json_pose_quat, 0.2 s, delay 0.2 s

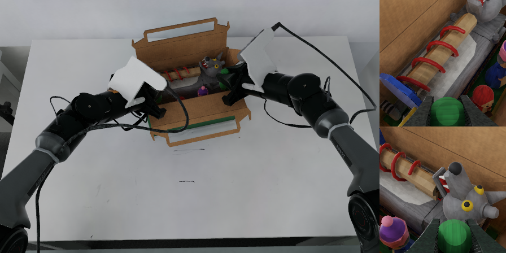R 445 -75 177, 55 64 -53, 75 -66 -1, 22. L 408 86 177, 61 -50 -62, -64 -77 0, 22. Camera 4 -3 850, 42 1 -91, 0 -100 -1
{"right": {"position": [0.445, -0.075, 0.177], "rotation": [0.202, -0.798, -0.361, -0.438], "gripper": 0.022}, "left": {"position": [0.408, 0.086, 0.177], "rotation": [0.146, 0.846, -0.306, 0.412], "gripper": 0.022}}

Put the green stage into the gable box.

{"right": {"position": [0.431, -0.064, 0.168], "rotation": [0.234, -0.794, -0.379, -0.413], "gripper": 0.000}, "left": {"position": [0.399, 0.080, 0.166], "rotation": [0.160, 0.847, -0.317, 0.395], "gripper": 0.000}}
